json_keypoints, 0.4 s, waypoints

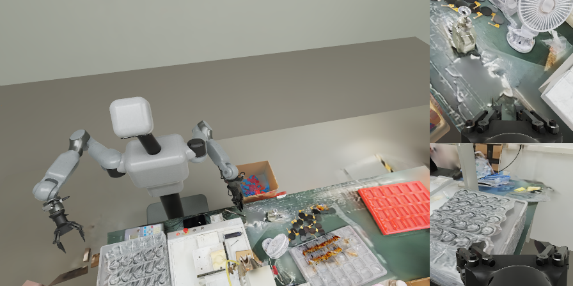R 300 -449 360, 75 31 -58, 39 -92 1, 89. L 185 450 96, 55 20 -81, 69 -65 31, 22. Camera 775 141 1547, -63 14 -77, 22 98 0
{"right": {"points": [210.0, -486.1, 429.9, 278.8, -398.6, 359.4, 321.4, -499.4, 360.6]}, "left": {"points": [119.4, 425.7, 193.4, 199.9, 436.0, 102.5, 170.7, 463.6, 89.6]}}

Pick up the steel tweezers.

{"left": {"points": [128.5, 366.8, 165.9, 171.2, 392.2, 54.7, 136.9, 415.3, 54.5]}}
